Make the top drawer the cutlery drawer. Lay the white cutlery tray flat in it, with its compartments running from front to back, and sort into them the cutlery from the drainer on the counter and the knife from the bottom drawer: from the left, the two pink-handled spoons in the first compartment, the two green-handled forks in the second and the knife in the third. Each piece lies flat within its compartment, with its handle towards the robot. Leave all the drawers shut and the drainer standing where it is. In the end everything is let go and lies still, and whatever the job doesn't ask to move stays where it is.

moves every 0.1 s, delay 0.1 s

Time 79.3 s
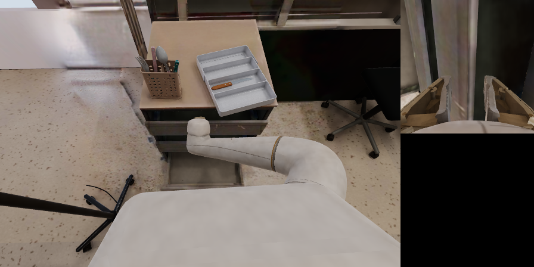C563 R498701363497576565501565424044e551595262

R500513511
R499510509
R499508507
R499506506
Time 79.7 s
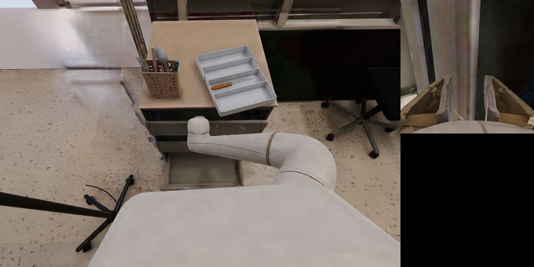C563 R498705366497576565501565424044e550597266

R500505505
R499504505
R499504505
R499504505
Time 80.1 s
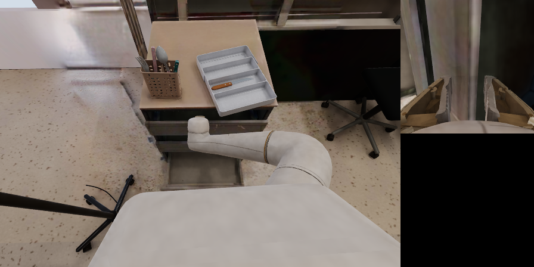C563 R498707368497576565501565424044e549598269

R500504504
R499503503
R499501502500501500474
R499499502500501500474
